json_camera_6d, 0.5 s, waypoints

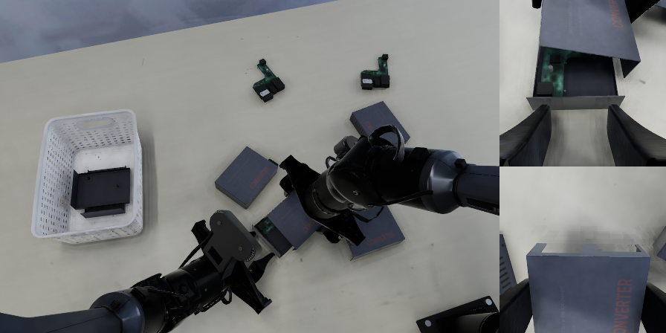R 97 70 615, -16 28 95, 65 75 -11, 74. L 13 136 604, 62 -15 77, 64 66 -38, 40. Camera 620, 0 -47 -88
{"right": {"position": [0.097, 0.070, 0.615], "rotation": [0.738, -0.601, 0.305, 0.655, 0.748, -0.110], "gripper": 0.074}, "left": {"position": [0.013, 0.136, 0.604], "rotation": [0.453, -0.731, -0.510, 0.642, 0.664, -0.382], "gripper": 0.040}}

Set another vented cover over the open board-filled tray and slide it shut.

{"right": {"position": [0.092, 0.069, 0.629], "rotation": [0.741, -0.594, 0.314, 0.658, 0.734, -0.166], "gripper": 0.062}, "left": {"position": [0.013, 0.136, 0.604], "rotation": [0.452, -0.733, -0.509, 0.643, 0.663, -0.383], "gripper": 0.040}}
